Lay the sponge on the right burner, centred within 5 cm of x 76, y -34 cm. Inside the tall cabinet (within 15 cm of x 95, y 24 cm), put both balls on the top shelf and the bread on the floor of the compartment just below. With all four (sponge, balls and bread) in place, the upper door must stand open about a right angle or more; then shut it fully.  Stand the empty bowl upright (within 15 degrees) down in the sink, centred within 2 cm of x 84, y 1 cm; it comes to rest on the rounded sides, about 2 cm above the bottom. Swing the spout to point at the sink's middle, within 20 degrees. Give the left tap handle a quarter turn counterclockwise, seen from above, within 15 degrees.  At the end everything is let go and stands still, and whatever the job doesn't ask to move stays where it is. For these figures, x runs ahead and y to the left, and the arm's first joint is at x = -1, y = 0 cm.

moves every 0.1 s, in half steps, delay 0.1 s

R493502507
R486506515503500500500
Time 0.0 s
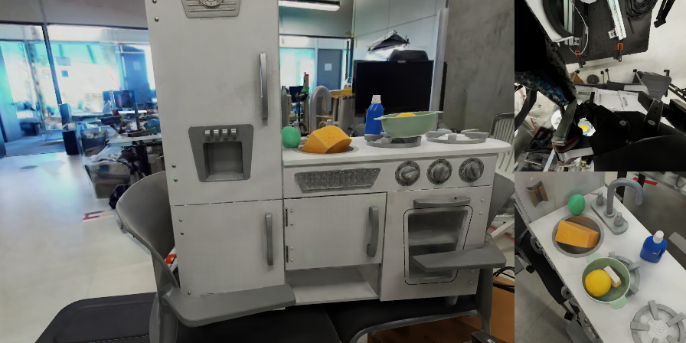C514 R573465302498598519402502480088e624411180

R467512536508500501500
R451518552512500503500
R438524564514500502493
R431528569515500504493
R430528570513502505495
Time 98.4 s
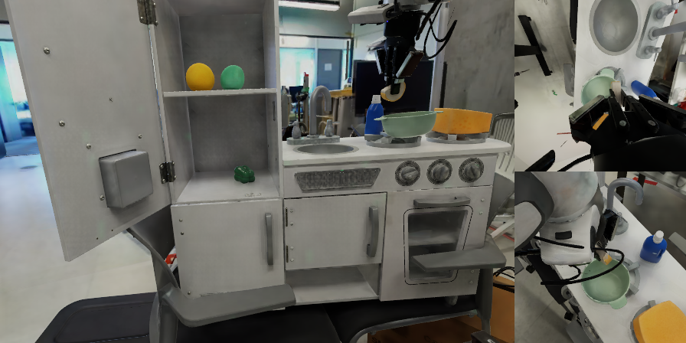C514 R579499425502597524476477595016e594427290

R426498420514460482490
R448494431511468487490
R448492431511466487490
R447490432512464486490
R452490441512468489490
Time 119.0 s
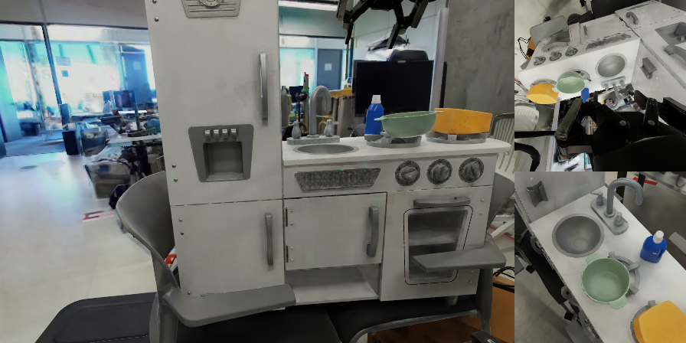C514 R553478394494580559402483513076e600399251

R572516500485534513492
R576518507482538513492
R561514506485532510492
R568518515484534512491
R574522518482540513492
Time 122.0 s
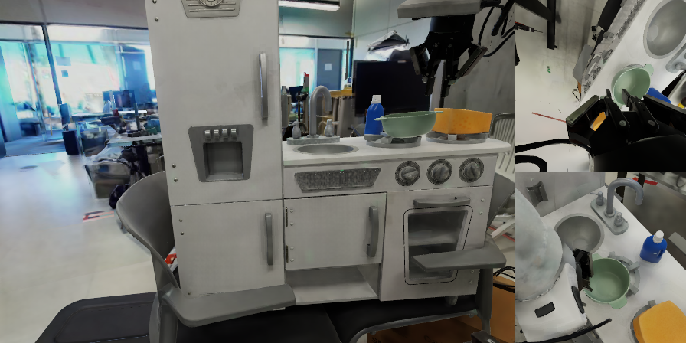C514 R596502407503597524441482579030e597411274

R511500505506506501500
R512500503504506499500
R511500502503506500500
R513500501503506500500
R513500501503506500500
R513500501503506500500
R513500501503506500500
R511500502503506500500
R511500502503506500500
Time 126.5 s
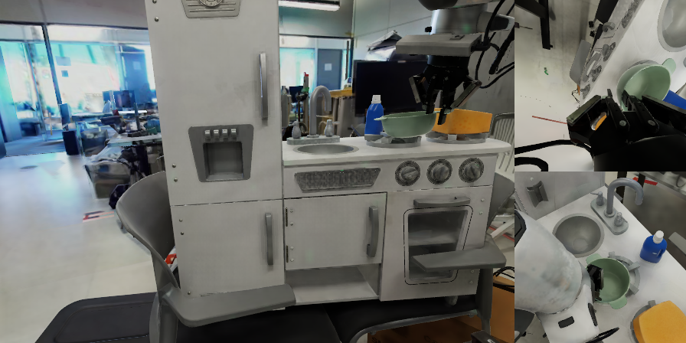C514 R599517411504597525445481581021e596416281

R495498511500496500484
R495498511500496500494
R497498510500496500495
R497496510
R497498510
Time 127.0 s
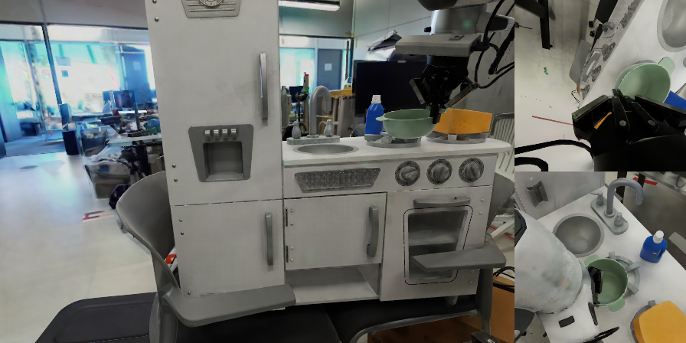C514 R599517411504597525445481581005e596416281

R497498510
R497498507
R497496507
R497496507
R497496507
R497498507
R497498507
R497498507
R497498507
R497498507
R499498506
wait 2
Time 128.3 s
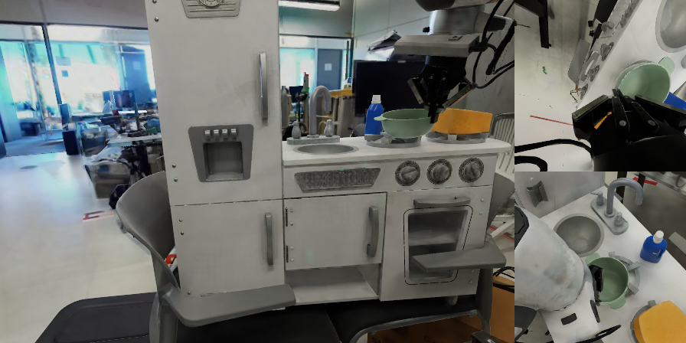C514 R599516412503597526444480580005e596417282

hold
hold
R499500496
R499498496
hold
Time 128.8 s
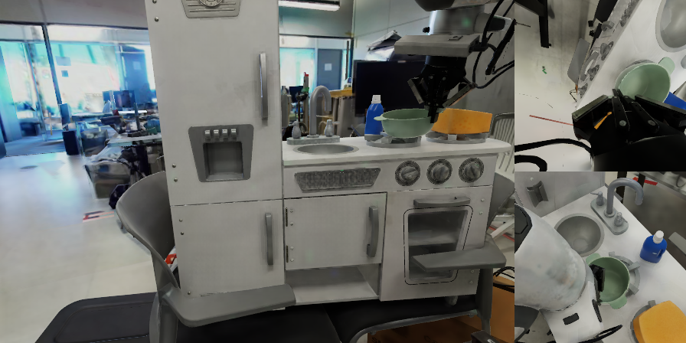C514 R599516412503597526444481580005e596417282

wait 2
R499494498
R499490498
R499476498
R500464497
R496452498
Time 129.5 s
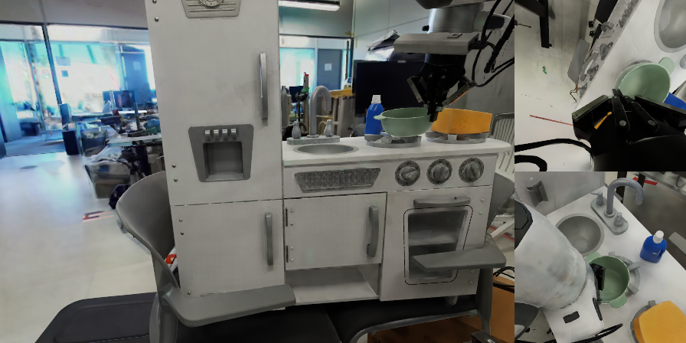C514 R599515413503597525443481580005e596417282

R492442496
R465450503500488500496
R440464509502476499496
R437480508500476497496
R426494514499472498496
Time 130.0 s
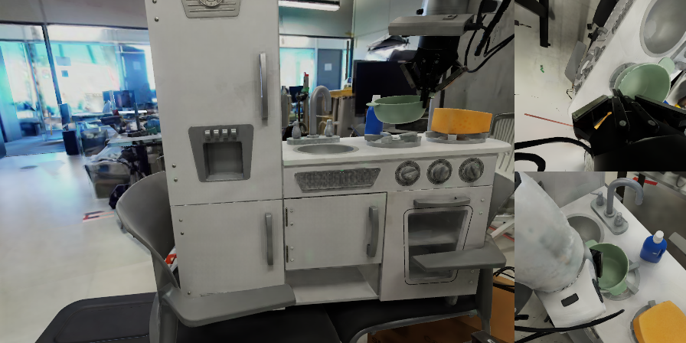C514 R593507414500597526439480576004e596416281

R424500520500470497496
R429504524500472497496
R425506529500472497496
R422508532500470497496
R426506531500472497496
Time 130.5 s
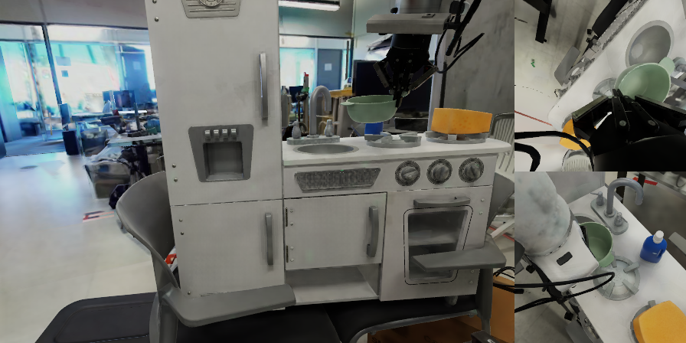C514 R578507416496597525426480564004e594419283

R423506533502470499496
R420506536500470500496
R426504534500472500496
R427514535500470500496
R427524535502468499496
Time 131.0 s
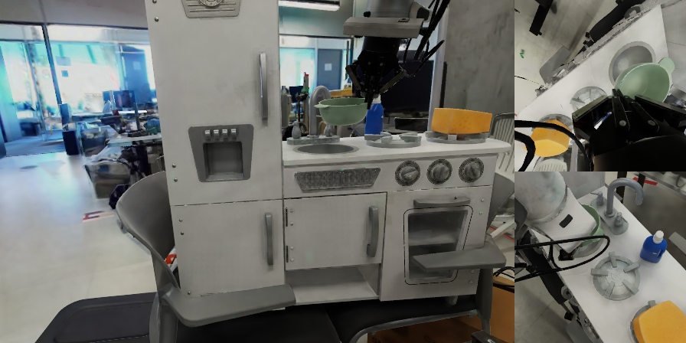C514 R563507420491597524415481548004e591425288

R442544532502476499496
R458562528502486499496
R476578522
R488578518
R494560519
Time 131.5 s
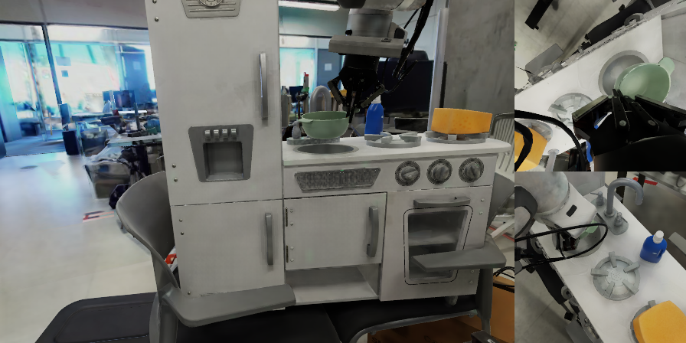C514 R554517423489597521409482538004e588433293

R496550515
R496540515
R495536513
R495526511
R494524509
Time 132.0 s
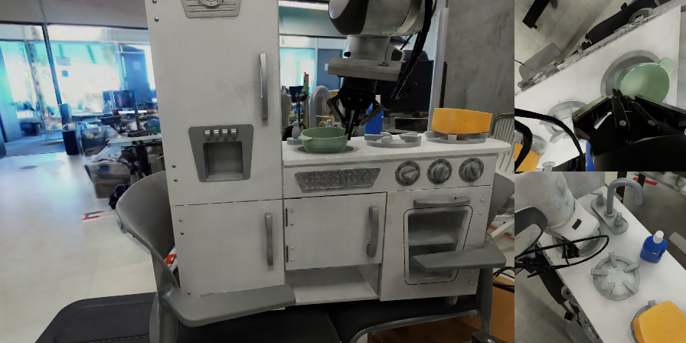C514 R554526423489597521409482538004e588437296

R494520509
R496520508
R496516508
R496518508
R496518508
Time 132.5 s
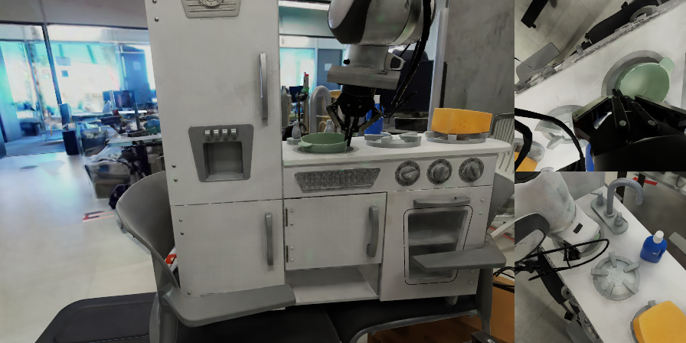C514 R554529424489597521409482538004e587438296

R496516508
R496514508
R496512505
R496508505
R496506505
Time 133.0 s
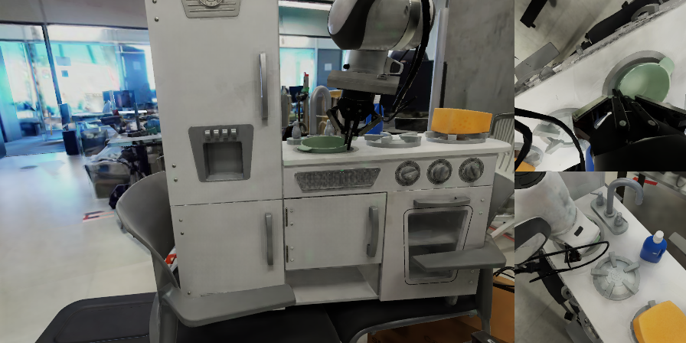C514 R554532424489597521409482538004e587439297

R496504505506500501514
R496504505506500501512
R497504502503500500510
R498506501
R500504500
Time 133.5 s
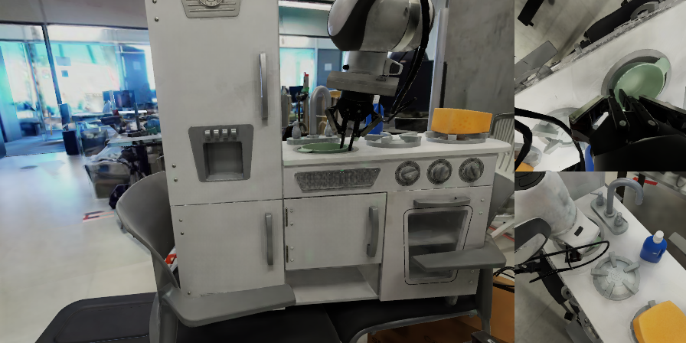C514 R554532425489597522409481538016e587440297

R500504500
R499504498
R497504500
R497504500
R497504500
R500504500
R500504500
R500504500
R500504500
R500504500
R499504498
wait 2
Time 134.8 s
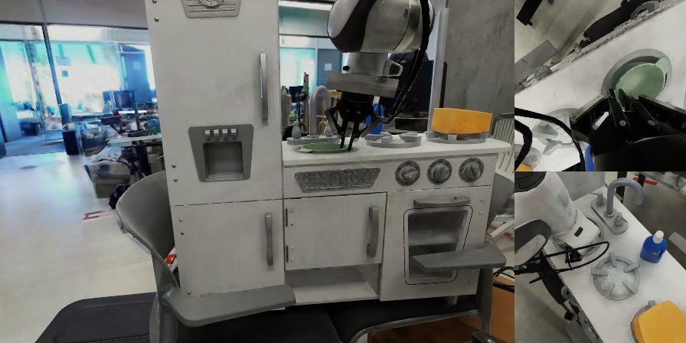C514 R554532425489597523409481538016e587440297

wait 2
R500494497
R502488496
R504472492
R505458489
R504442485502498499500
R500432480503498498500
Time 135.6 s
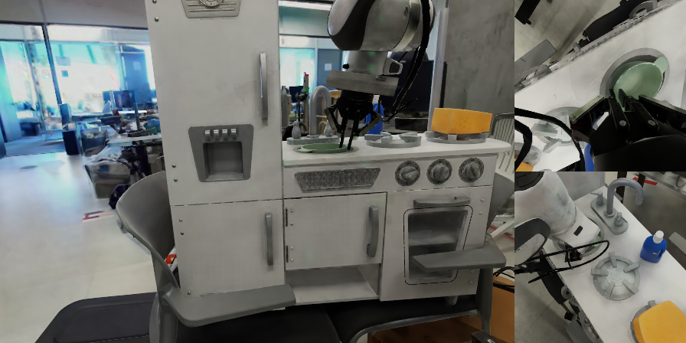C514 R553530425488596524409480537016e587439296

R489434478514488495507
R476440480526480491507
R467450482533474488510
R463460480537470486505
R464462481538470485510
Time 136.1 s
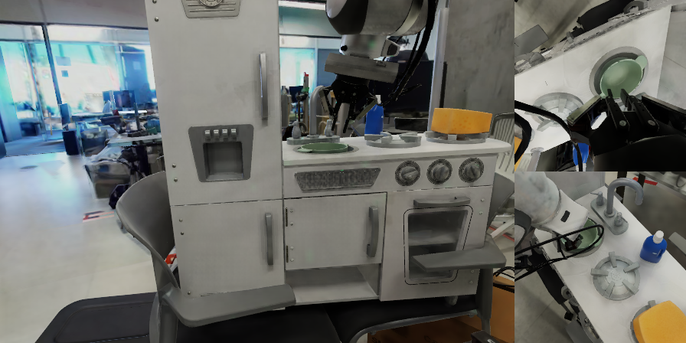C514 R548520426487592537406476525027e587432292

R466462483538470485506
R467460485538470485510
R466458487538468485506
R467460492538468485512
R468462496540468484506
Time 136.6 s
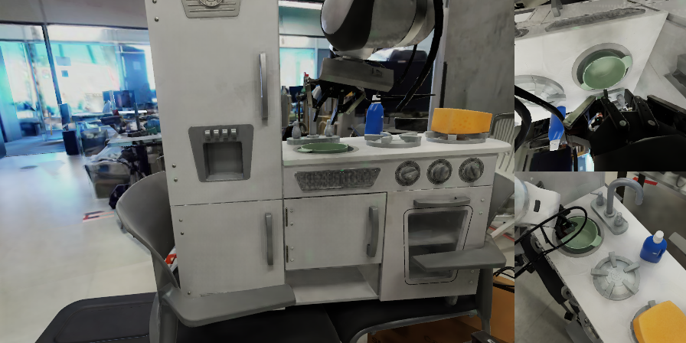C514 R539514427483581557402479501041e584427287

R469474508538470485510
R470484519537472486505
R473502541535472487509
R473518561535472487500
R473528576535472487508
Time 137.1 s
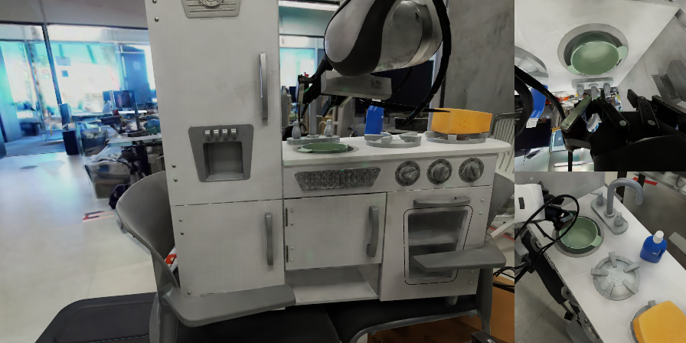C514 R533510429476566571403488479054e583429288

R473532589536472489505
R473526589530478491500
R472520584524484495500
R473510576515490497500
R472502567510494497500
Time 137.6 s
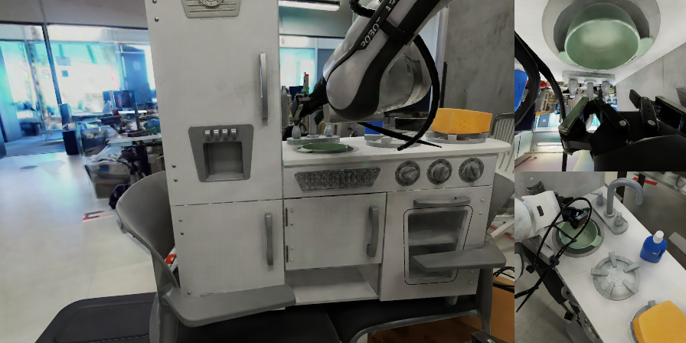C514 R531516439471556577406497466060e584441296

R474500560506496498500
R476502556
R478506555
R481506553
R484506543
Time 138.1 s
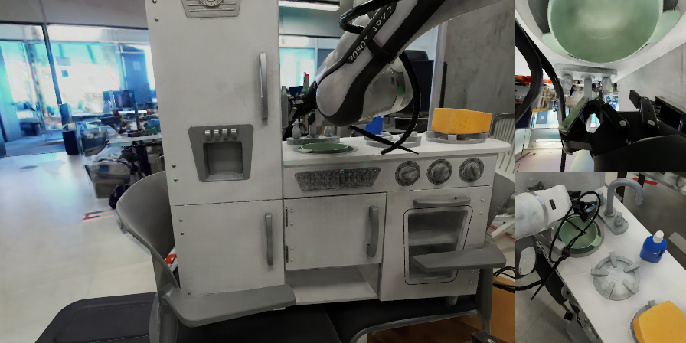C514 R527517448469554579407498464060e585451301

R486506539
R486506535
R487506534
R488504528
R490504527
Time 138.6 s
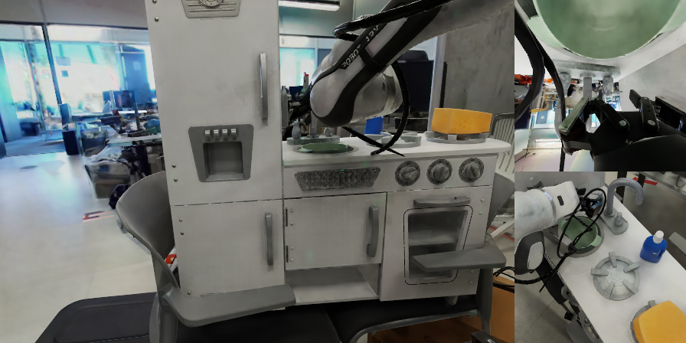C514 R526517453469553579407498464060e585459303

R490504527
R489504523
R491502521
R491504519
R492502516
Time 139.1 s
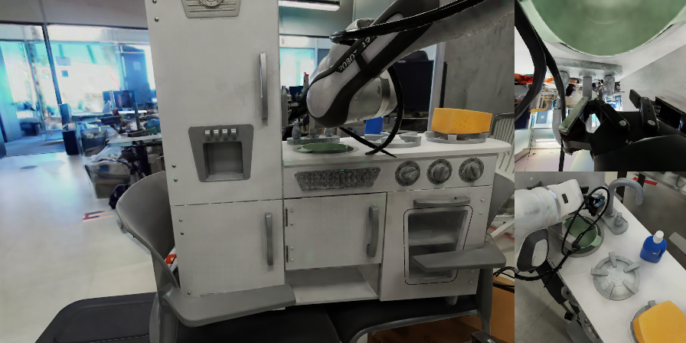C514 R525518456469553579407498464060e585464304

R492502513
R493502510
R493502507
R494502505
R494502505
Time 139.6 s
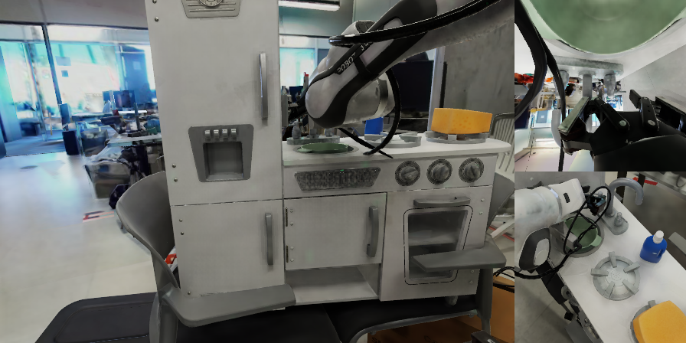C514 R525518457469553579407498464060e585466305

R494502505
R494502505
R494502505
R494502505
R494502505
R496502505
R500502503
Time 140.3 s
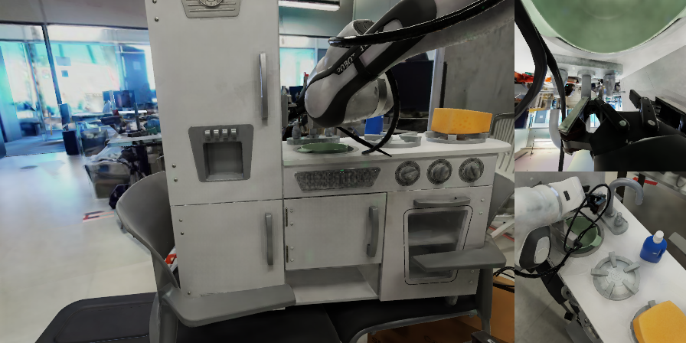C514 R524518457469553579407499464060e585467305

hold
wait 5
R500500500
R504500502500500500493
R507500503500500500493
R510500503500500500487
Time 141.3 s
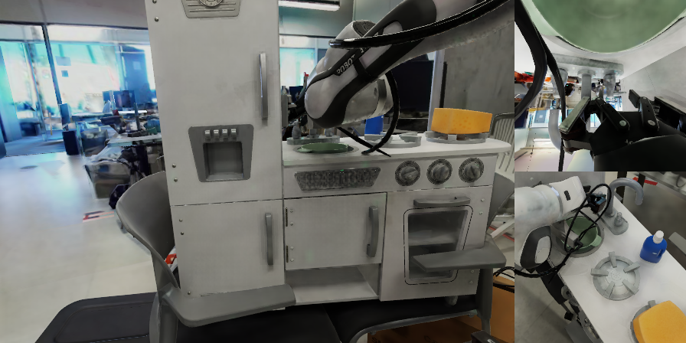C514 R525518457469553579407499463055e585468305

R512502503500500500492
R510502503500500500492
R512502503
R515502504
R519504506
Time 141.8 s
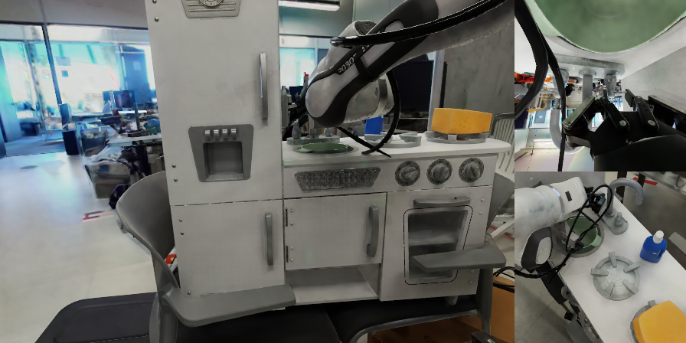C514 R525518458468553578407499463043e585468305

R522504506
R525504507
R527506503
R529506499
R530508493
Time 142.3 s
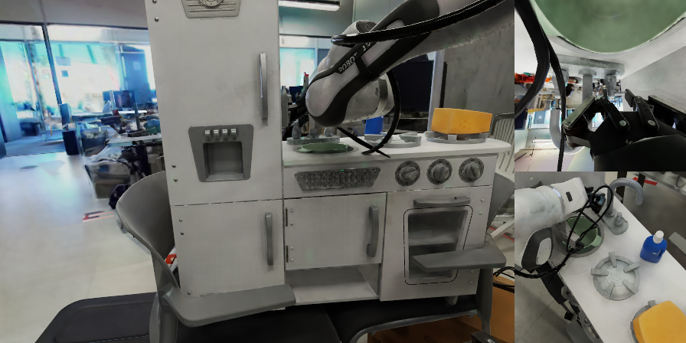C514 R525518458468553578407498463043e586468305

R533510488
R534512483
R536514479
R535510480
R533506481
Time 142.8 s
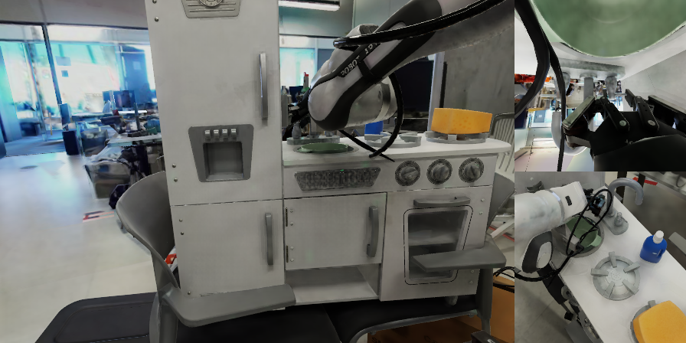C514 R526519457467552579407498463043e586467305

R529502482
R526498484
R524496485
R521494488501500494500
R519492489503498493500
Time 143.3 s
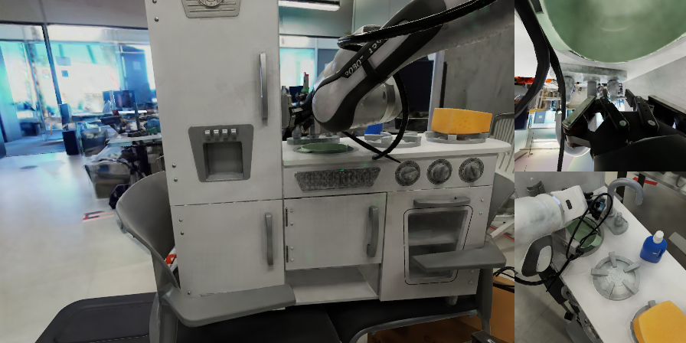C514 R528521456468553578407499463043e587465305

R517492490507490485493
R517492490509484479493
R516490491513478473492
R516490491512474472500
R510490490513474471493
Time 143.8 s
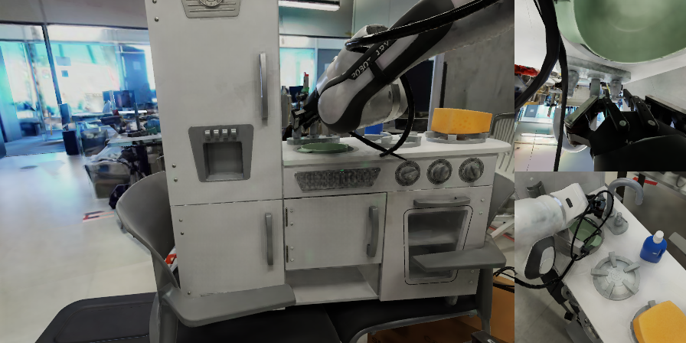C514 R529520456467553578411511456033e589464306

R507492490513472471500
R502496489512472472493
R497498490512472472500
R497502490510476476495
R495504489506480478500
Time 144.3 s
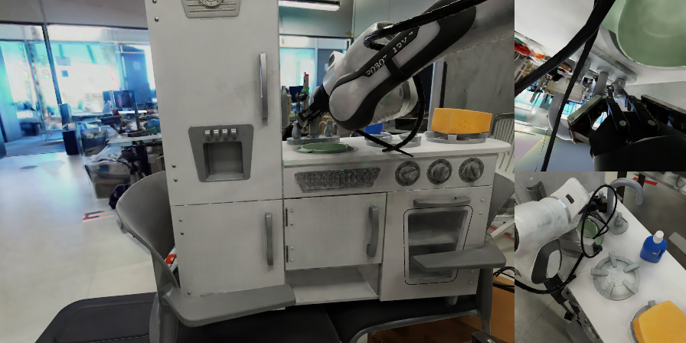C514 R532518456464552577423530444023e595464307

R493504490506484484500
R493504490503488488500
R491504491503492493500
R491506491501494494500
R491504491
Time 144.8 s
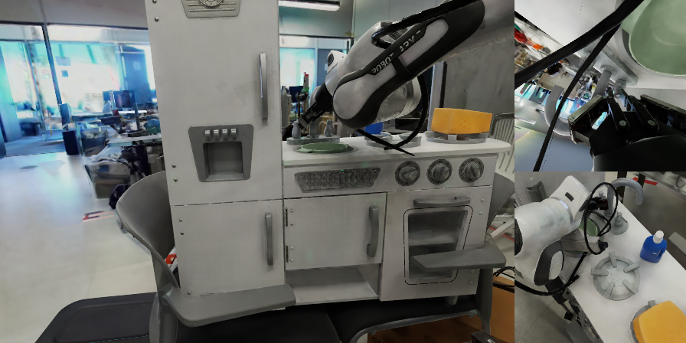C514 R532518456463553576430539439021e597464307

R491504491
R491504491
R491504491
R491504491
R491504491
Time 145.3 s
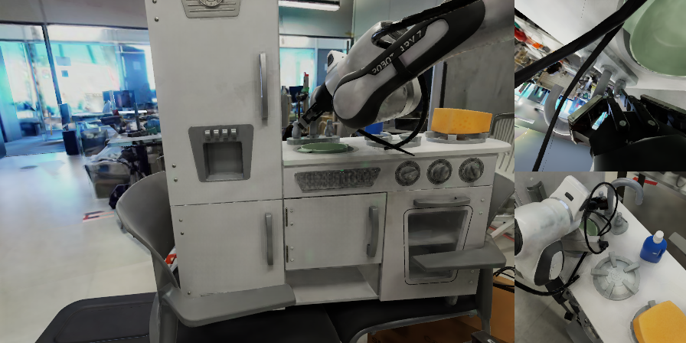C514 R532518456463553576431540439021e597464307

R491504491498498501479
R494504492498500501479
R497502495498500501483
R500500497500500500493
R500500497500500500495
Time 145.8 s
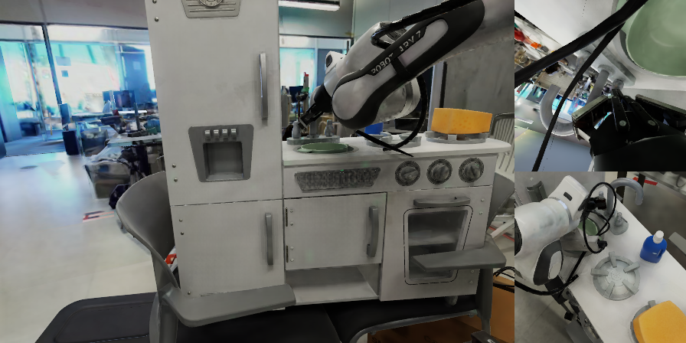C514 R531519456462553576432539438006e597464307

R500500497500500500495
R500500497500500500495
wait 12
R500500497500500500531
R500500497500500500531
R500498497500500500528
R503494500500500500519
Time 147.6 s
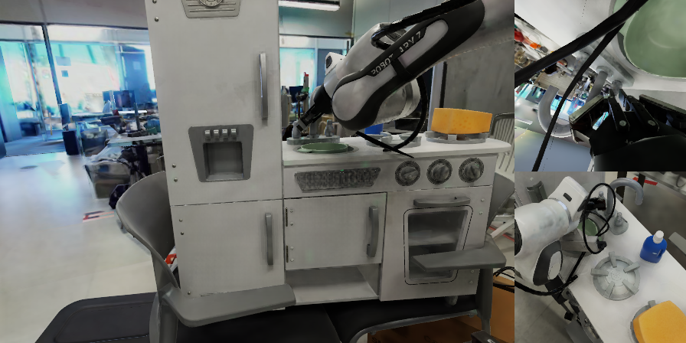C514 R530520455462554575432539438022e597464307

R504490502500502500509
R505490504
R505492504
R502494503
R502494503
